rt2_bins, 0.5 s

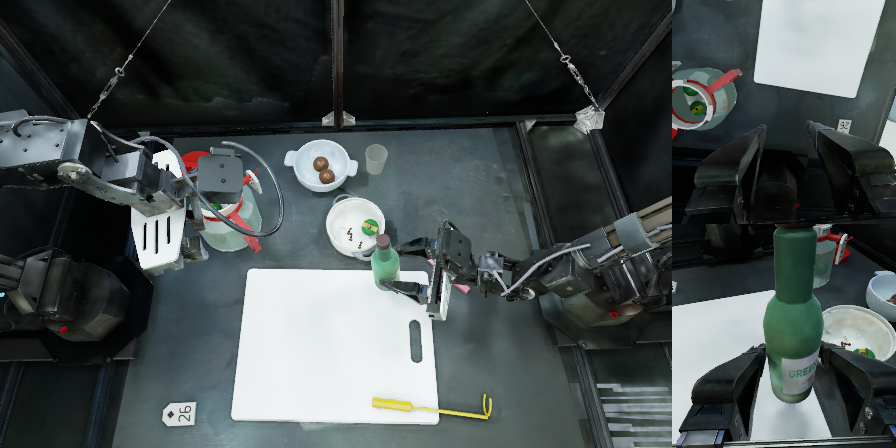R 29 -79 118, 24 92 -31, 97 -26 0, 47. L 17 198 280, 1 -23 -97, -99 -17 2, 37. Camera -223 11 811, 44 0 -90, -3 -100 -1

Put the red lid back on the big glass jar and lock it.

0 160 91 126 128 127 102 252 144 135 126 124 133 165 108
